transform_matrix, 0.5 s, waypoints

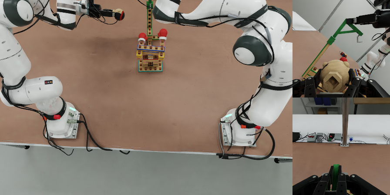R 597 23 386, 71 5 -70, 6 -100 -1, 14. L 545 200 256, -7 -99 -8, -76 0 65, 66. Camera -307 -3 1138, 36 2 -93, 5 -100 -1
right matrix: 0.700 0.061 0.711 0.597 0.037 -0.998 0.049 0.023 0.713 -0.008 -0.701 0.386; gripper: 0.014
left matrix: 0.643 -0.763 -0.072 0.545 -0.106 0.004 -0.994 0.200 0.758 0.647 -0.079 0.256; gripper: 0.066

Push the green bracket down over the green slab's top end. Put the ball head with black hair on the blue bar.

right matrix: 0.706 0.060 0.705 0.597 0.038 -0.998 0.047 0.023 0.707 -0.007 -0.707 0.386; gripper: 0.038
left matrix: 0.646 -0.760 -0.068 0.545 -0.097 0.007 -0.995 0.200 0.757 0.650 -0.070 0.256; gripper: 0.025
